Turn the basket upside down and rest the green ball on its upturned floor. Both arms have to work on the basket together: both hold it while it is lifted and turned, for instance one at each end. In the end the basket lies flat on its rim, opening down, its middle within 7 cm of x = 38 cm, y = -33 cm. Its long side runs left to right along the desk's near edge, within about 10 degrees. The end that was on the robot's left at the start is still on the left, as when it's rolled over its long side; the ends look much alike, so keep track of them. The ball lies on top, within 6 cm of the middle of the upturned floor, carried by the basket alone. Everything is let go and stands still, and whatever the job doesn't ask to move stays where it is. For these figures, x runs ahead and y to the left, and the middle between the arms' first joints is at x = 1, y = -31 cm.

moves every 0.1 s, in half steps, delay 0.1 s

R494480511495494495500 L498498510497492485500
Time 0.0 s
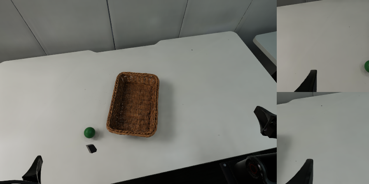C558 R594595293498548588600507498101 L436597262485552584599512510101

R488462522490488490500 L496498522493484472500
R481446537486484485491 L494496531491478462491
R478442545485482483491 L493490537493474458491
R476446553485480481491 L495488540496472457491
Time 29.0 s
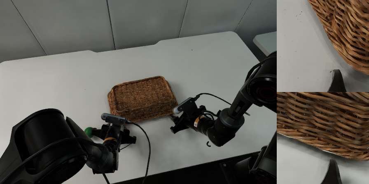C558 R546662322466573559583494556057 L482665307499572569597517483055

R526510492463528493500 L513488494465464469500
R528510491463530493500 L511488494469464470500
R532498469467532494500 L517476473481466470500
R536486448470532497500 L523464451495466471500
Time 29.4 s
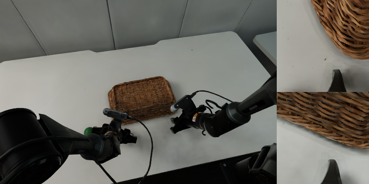C558 R547662318475586545582495557057 L483665303500586551596513477055

R530488457478532500500 L521464463503462472500
R515476472485526514500 L523450488503468462505
R500460490491522527500 L523434516501474449505
R494436491496514534500 L509414518496484442510
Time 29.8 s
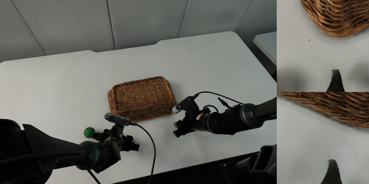C558 R548657312474588540582498558057 L486661297506587549596509472058

R496426487497510536500 L490406512490490443508
R513438486495510526500 L459422503487484457511
R525456488493514517500 L438440497487476473508
R530470491492516509500 L426454495487470481500
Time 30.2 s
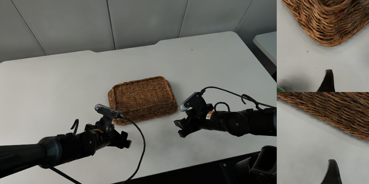C558 R545644309458582540575506566057 L483650296526586544591493459072

R525484496491520506500 L451464503489466482500
R528490503491524504500 L449472503490462488500
R533492506491528503500 L438474503491456492500
R535488508494528501500 L426476503493452495500
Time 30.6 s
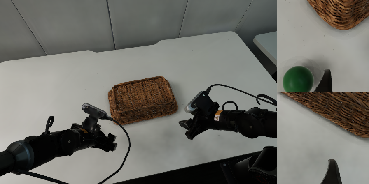C558 R548640307457581539572504570057 L473647293525589539589494455074

R529492509493528503500 L444478506494452491500
R524494513493530505500 L454480508496452489500
R520492514493530507500 L462480509498450487500
R518492513492530509500 L464480510500450488500
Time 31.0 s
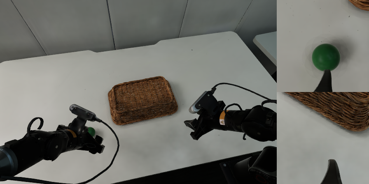C558 R553639307462583541572498570057 L462646291516592537590501456074

R514492513492530509500 L471480513501452486500
R512494514494530511500 L479480514501452482500
R510494514492528511500 L485480516502452480500
R508494512492528513500 L489480514504454480500
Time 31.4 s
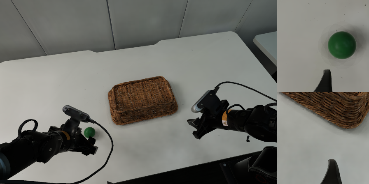C558 R555638308465583544573495568057 L456646290510593536591506459074

R506496509492526513500 L491482515503454482500
R506496509492528513500 L489482516503454482500
R506496509492528513500 L489482516506454481500
R504498509491528515500 L497482518506454479500
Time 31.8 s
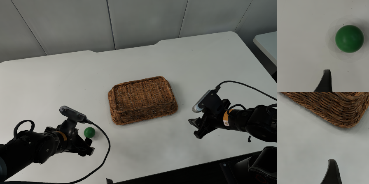C558 R556637308466583544573493568057 L453646289507593535591508459074

R501498508491526515500 L503482519506454479500
R499498508491526515500 L506482521506456477500
R499500508489526516500 L508480522506456477500
R499500508489526516500 L510480522506456477500
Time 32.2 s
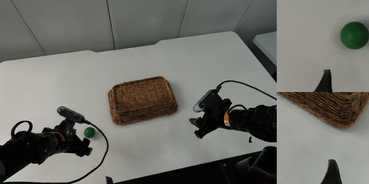C558 R557637309467583545574492567057 L451646288506594535591509460074

R497498508491522515500 L510480522506456477500
R497500506494518511500 L509482520506456477500
R497500506494514509500 L509484520506460479500
R499500504497510506500 L507488516503466482500
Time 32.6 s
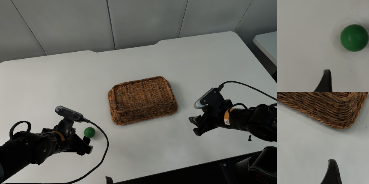C558 R557636309466582546579498561057 L452644289507593537594507466074

L504494511501472486500
L503498505500478488500
L502500500499482492500
L500500500499484494500
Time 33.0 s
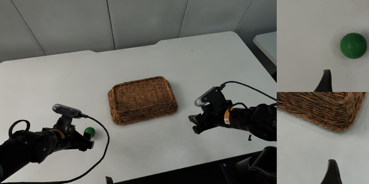C558 R557636310466582546581501558057 L452643291508591539597502474074

L498502498497488495500
L498502498498494498500
hold
hold
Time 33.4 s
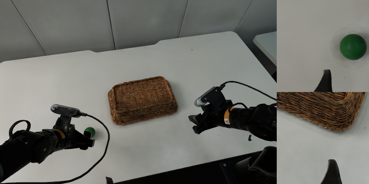C558 R557636310466582546581500559057 L453643291508592540598501478074

hold
hold
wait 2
L504528511
L510554524498504500500
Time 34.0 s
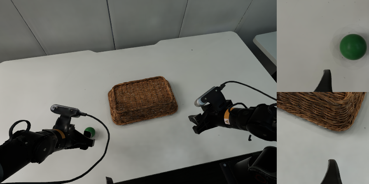C558 R557636310466582546581500559057 L453643291508592539598500479074

L515570531
L512556523
L507548518500504502494
L505544515500502502494
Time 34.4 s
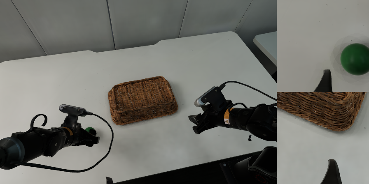C558 R557636310466582546581500559057 L454653296509592539598500478072

L503542515
L503536515
L504528513
L502522513
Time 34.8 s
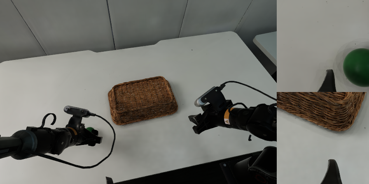C558 R557636310466582546581500559057 L455658298509592538598500478069

L504520513
L504518513
L506518513
L506516513
